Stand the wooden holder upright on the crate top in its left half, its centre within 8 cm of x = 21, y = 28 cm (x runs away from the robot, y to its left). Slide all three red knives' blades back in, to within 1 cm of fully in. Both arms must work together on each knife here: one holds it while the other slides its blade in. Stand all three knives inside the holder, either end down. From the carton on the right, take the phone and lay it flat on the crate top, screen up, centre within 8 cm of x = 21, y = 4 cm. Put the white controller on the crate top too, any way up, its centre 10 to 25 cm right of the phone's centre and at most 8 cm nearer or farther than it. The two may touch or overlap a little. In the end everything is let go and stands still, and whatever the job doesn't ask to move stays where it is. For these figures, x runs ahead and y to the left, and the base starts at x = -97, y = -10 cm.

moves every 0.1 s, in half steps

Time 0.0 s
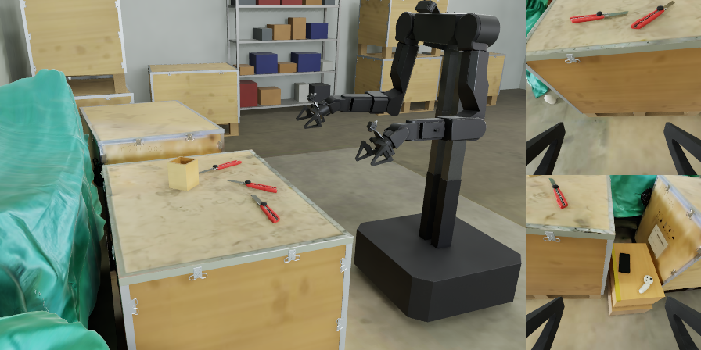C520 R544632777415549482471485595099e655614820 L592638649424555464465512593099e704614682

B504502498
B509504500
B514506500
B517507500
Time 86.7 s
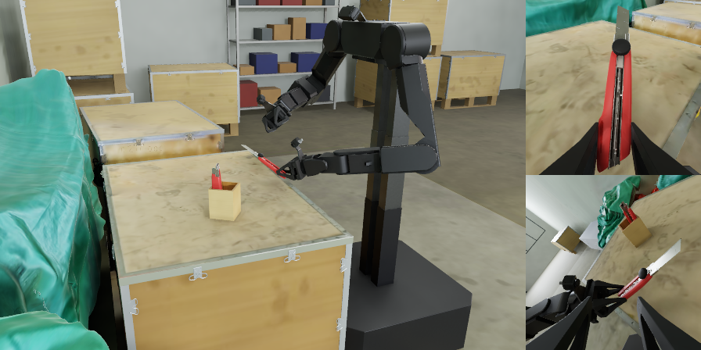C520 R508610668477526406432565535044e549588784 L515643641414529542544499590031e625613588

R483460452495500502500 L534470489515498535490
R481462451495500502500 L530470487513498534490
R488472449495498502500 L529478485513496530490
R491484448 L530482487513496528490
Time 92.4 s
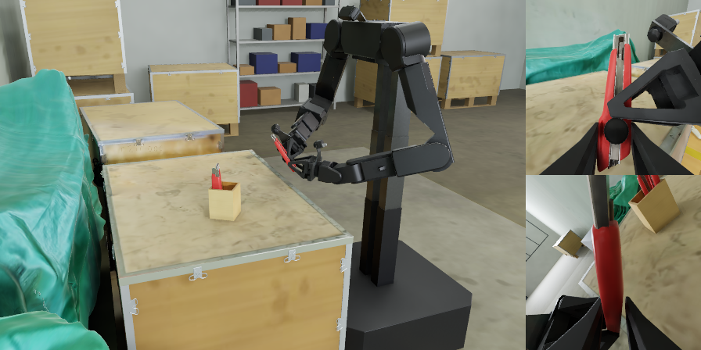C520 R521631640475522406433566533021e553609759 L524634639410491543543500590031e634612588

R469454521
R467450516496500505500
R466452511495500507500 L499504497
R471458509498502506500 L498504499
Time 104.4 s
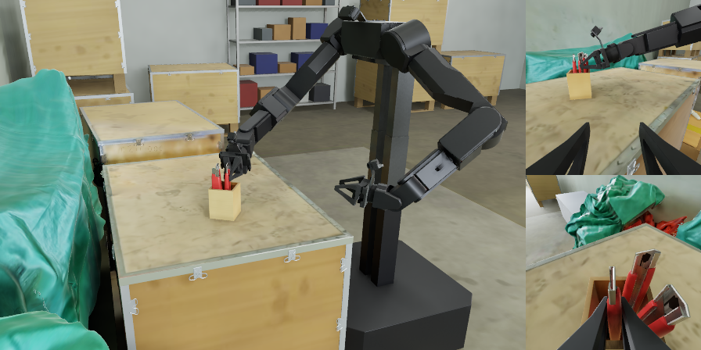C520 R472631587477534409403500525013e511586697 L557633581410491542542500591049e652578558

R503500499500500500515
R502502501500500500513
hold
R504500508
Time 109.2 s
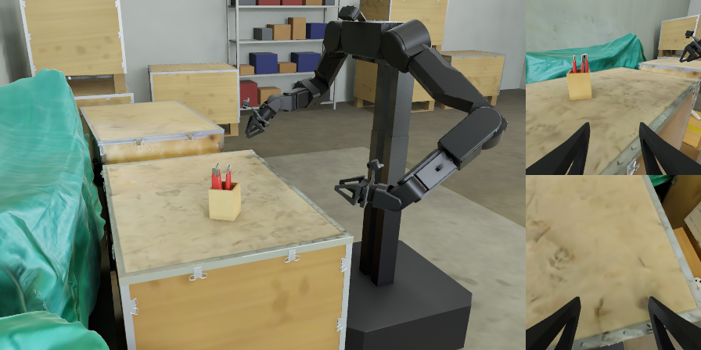C520 R483631720435576492489501599066e554590785 L557633581410491542542500591049e652578558

R503498522503504499500
R504500525503506499500
R502502524
R503502520501504498500
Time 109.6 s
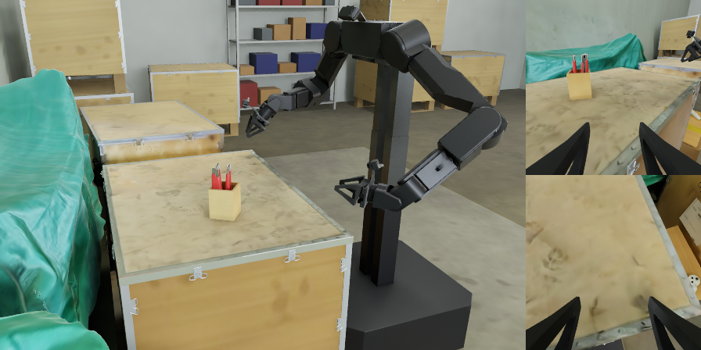C520 R484631722436576494492501600066e555590785 L557633581410491542542500591049e652578558

R503502516
R502500511
R500500511
R501500509
R503500510
R503500510
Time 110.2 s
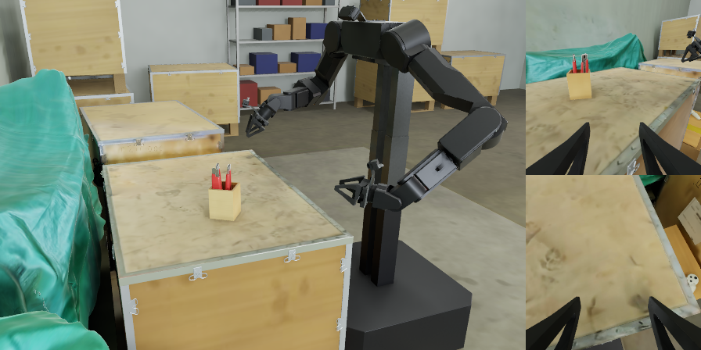C520 R484631723436576495492500600066e555589786 L557633581410491542542500591049e652578558

R502500507
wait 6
B500496500
B498492500
B497487500
B496483500
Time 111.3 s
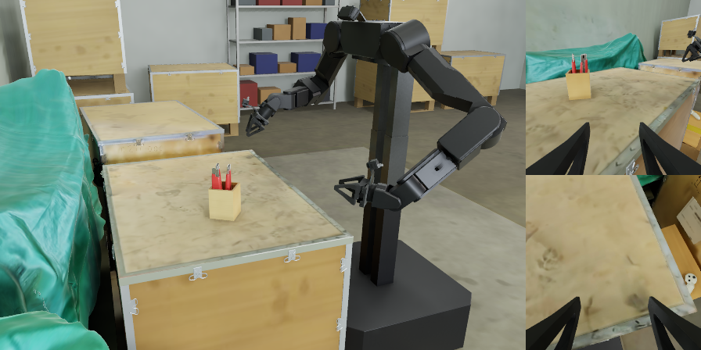C520 R483631725436577495493500600066e555589788 L557633582410491542542500591049e652578559

B495481500
B495480501
B495480500
B495480500
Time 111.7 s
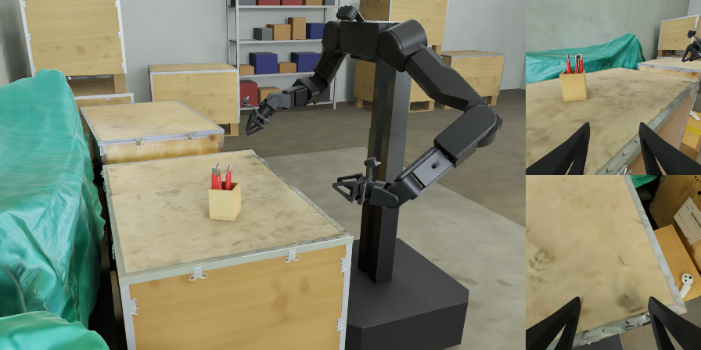C520 R483631730436577495493500600066e554589792 L556633587410491542542500591049e651578564

B495480500
B495480500
B494480501
B494480500
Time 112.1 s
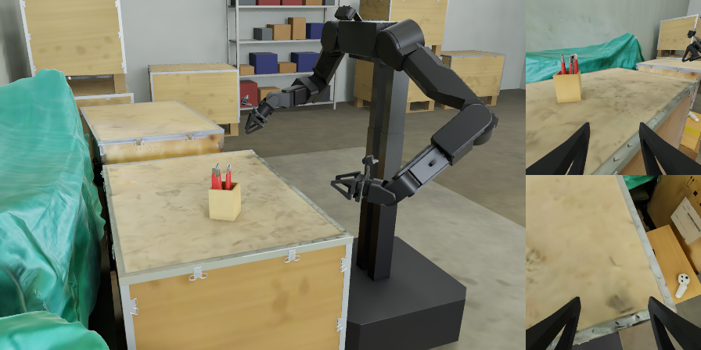C520 R482631735436577495493500600066e554589797 L556633592410491542542500591049e651578569

B494480500
B495480501
B495480501
B495480500
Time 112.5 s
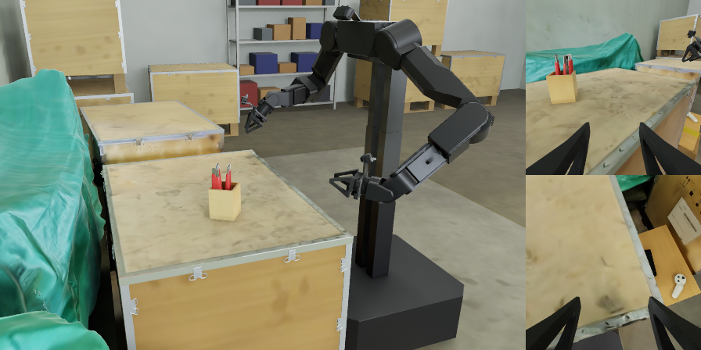C520 R482631740436577495492500600066e553589802 L555633597410491542542500591049e650578574

B495480500
B494480500
B494480501
B494480501
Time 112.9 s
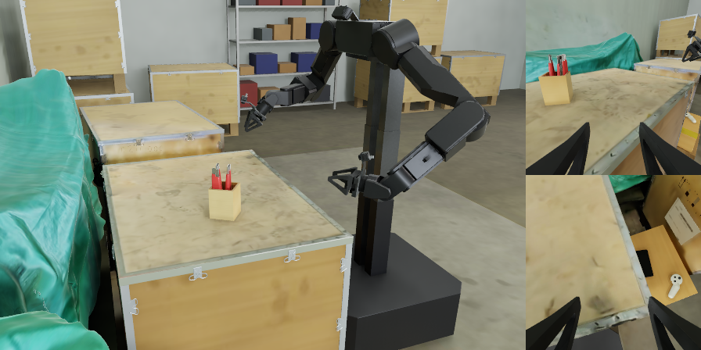C520 R481631744436577495492500600066e552589807 L555633602410491542542500591049e650578579

B495480500
B495480500
B495480501
B495480501
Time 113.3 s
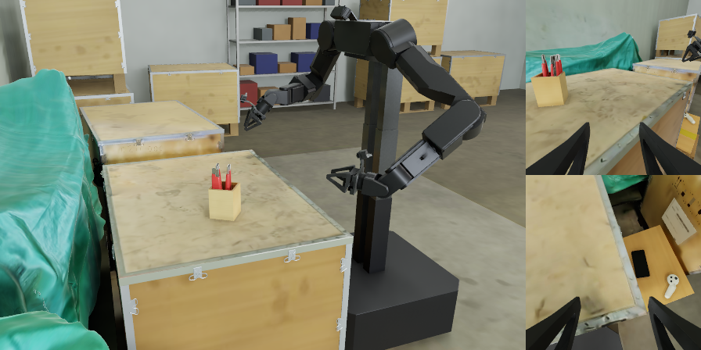C520 R480631749436577495492500600066e552589812 L554633606410491542542500591049e649578584

B494480500
B494480500
B494480501
B494480501
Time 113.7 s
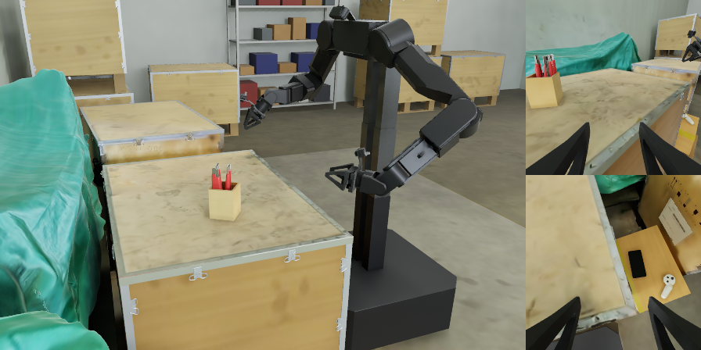C520 R480631754436577495492500600066e551589817 L554633611410491542542500591049e649578589

B495480500
B495480500
B495480500
B495480501
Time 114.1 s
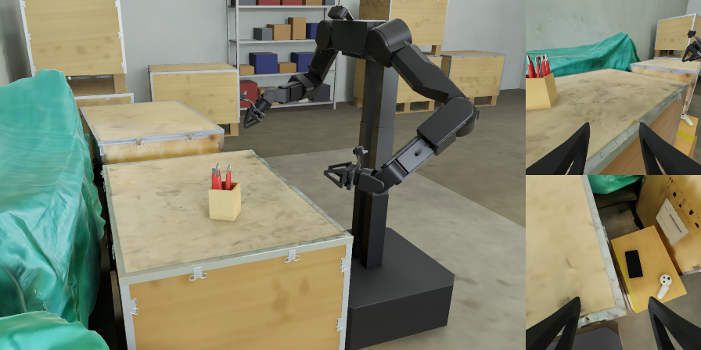C520 R479631759436577495492500600066e551589822 L553633616410491542542500591049e648578594

B494480501
B494480500
B494480500
B495480500
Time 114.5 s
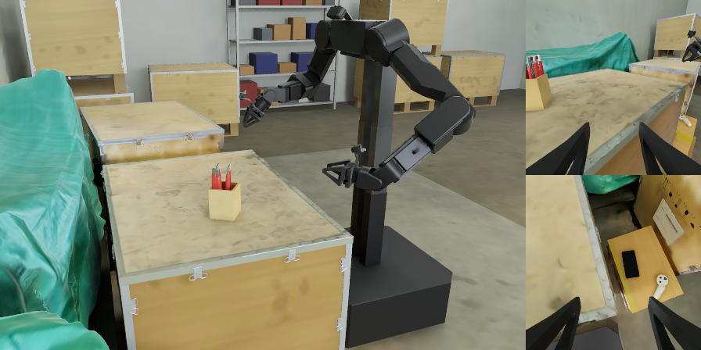C520 R479631764436577495492500600066e550589826 L553633621410491542542500591049e648578598

B495480500
B495480501
B495480501
B494480500
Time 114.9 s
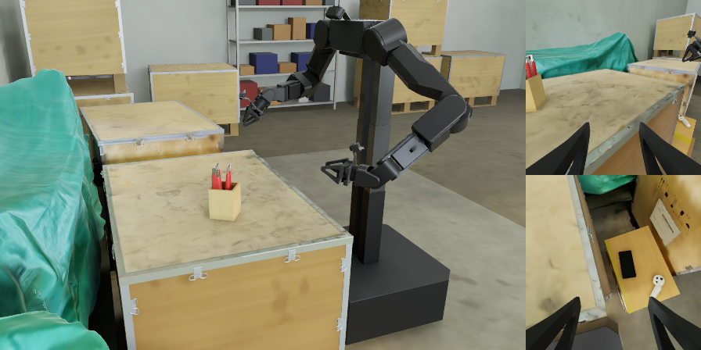C520 R478631769436577495492500600066e549589831 L552633626410491542542500591049e647578603

B494480500
B494480501
B494480501
B495480500
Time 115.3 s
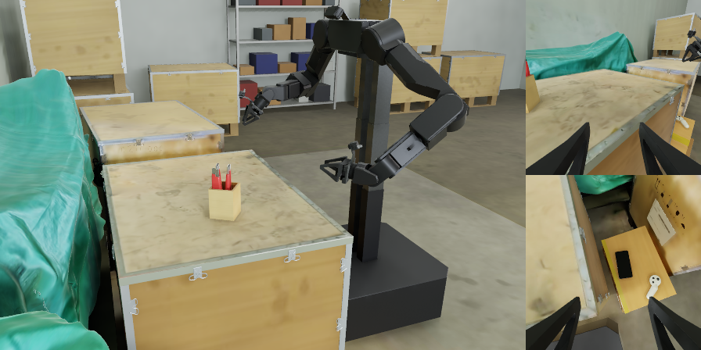C520 R478631773436577495492500600066e549589836 L552633631410491542542500591049e647578608

B495480500
B496480500
B496480500
B497480500
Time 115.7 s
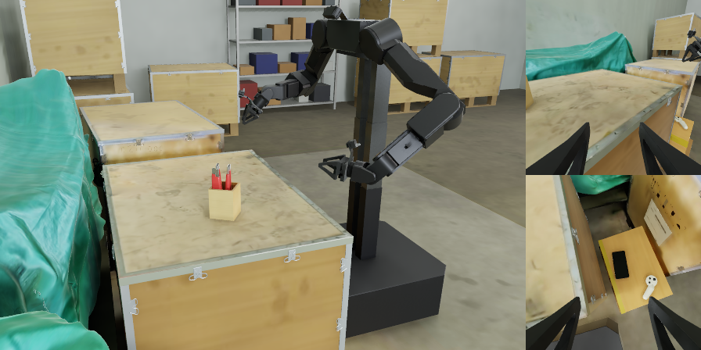C520 R477631778436577495492500600066e548589841 L551633636410491542542500591049e646578613

B497480501
B498480501
B498480500
B498480500
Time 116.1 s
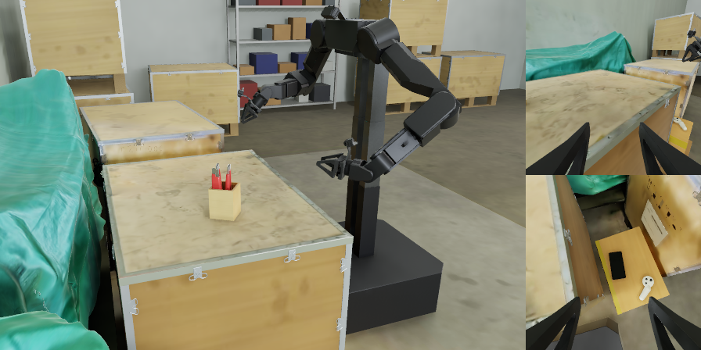C520 R476631783436577495492500600066e547589846 L550633640410491542542500591049e645578618

B498480500
B498480500
B498480500
B497479500
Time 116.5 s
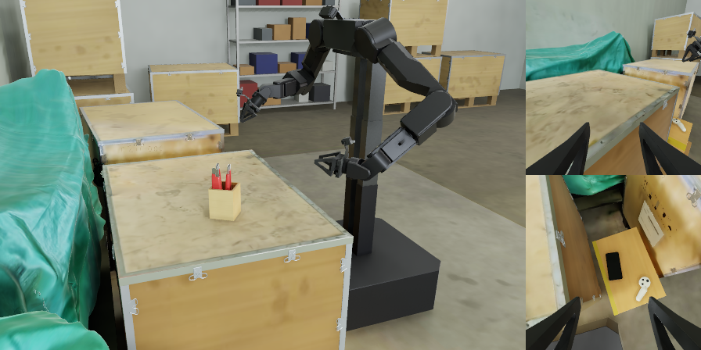C520 R474631787436577495492500600066e545589850 L549633645410491542542500591049e643578622

B497479500
B497479500
B498479500
B498480500
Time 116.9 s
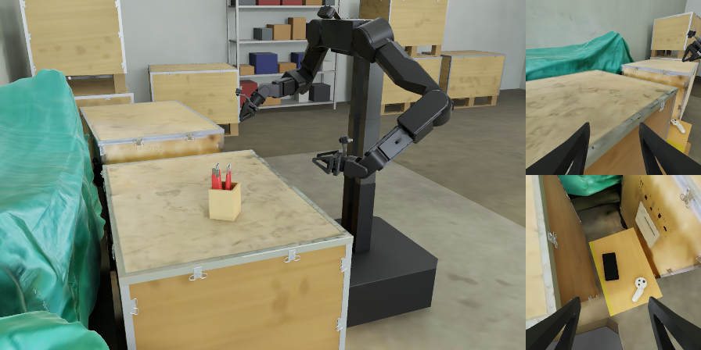C520 R473631792436577495492500600066e544589855 L547633650410491542542500591049e642578627

B498480500
B498480500
B498480500
B498480500
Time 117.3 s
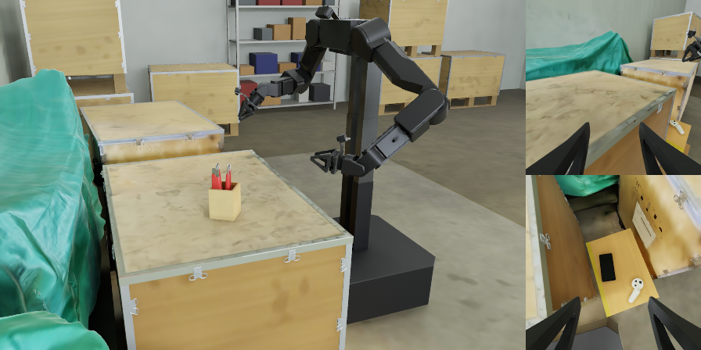C520 R472631797436577495492500600066e543589860 L546633654410491542542500591049e641578632

B498480500
B498480500
B498480500
B497479500
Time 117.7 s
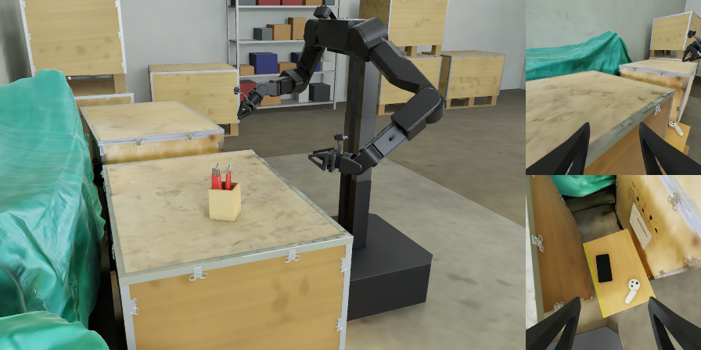C520 R470631801436577495492500600066e541589864 L544633659410491542542500591049e639578636

B497479500
B497479500
B498479500
B498480500
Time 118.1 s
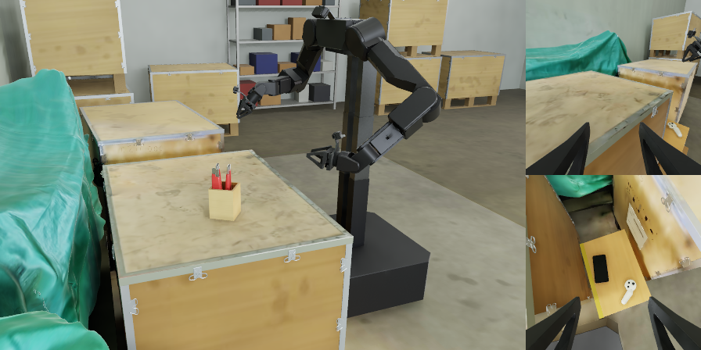C520 R469631806436577495492500600066e540589869 L543633664410491542542500591049e638578641

B498480500
B498480500
B498480501
B498480500
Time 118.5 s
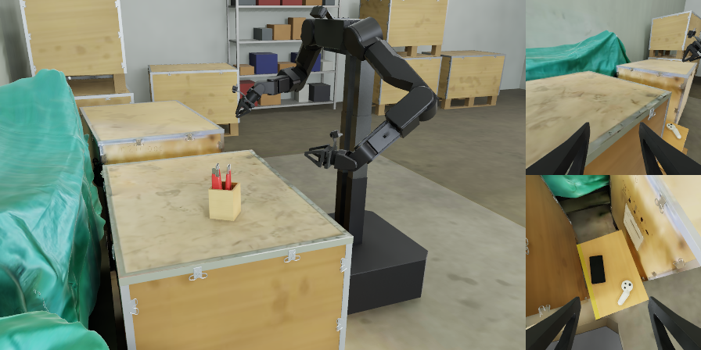C520 R468631811436577495492500600066e539589874 L542633668410491542542500591049e637578646

B498480500
B498480500
B498479500
B498479500
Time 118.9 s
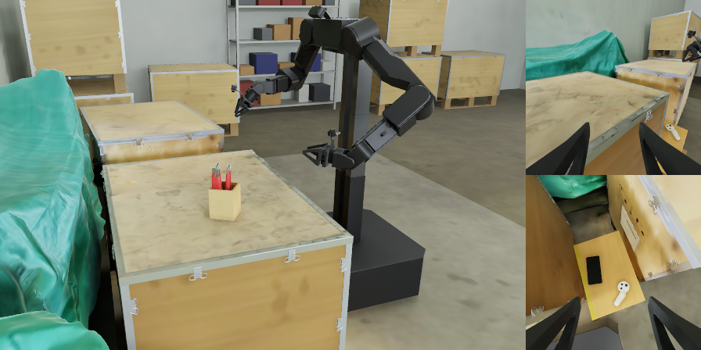C520 R466631816436577495492500600066e537589878 L540633673410491542542500591049e635578650

B497479500
B498484500
B498489500
B499494500
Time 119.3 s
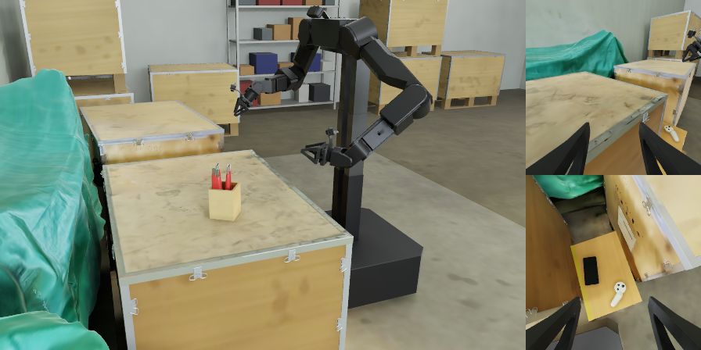C520 R465631819436577495492500600066e536589882 L539633677410491542542500591049e634578654

hold
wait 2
R502510501500502500500
R501518503500504500500
R503536503500510500500
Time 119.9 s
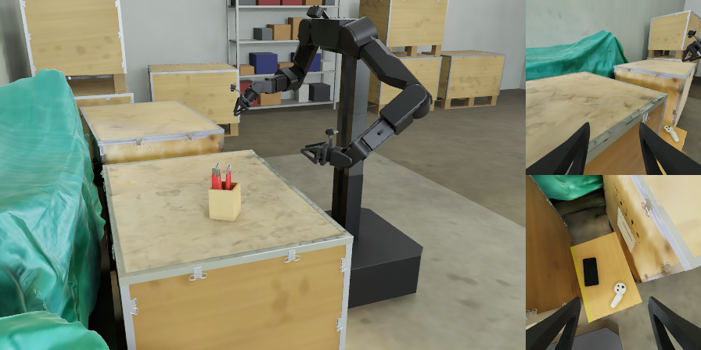C520 R465631820435576495494501600066e537590882 L539633677410491542542500591049e634578655

R507556505501514498500
R511576506501518496500
R511584510501520496500
R512590509502522494500
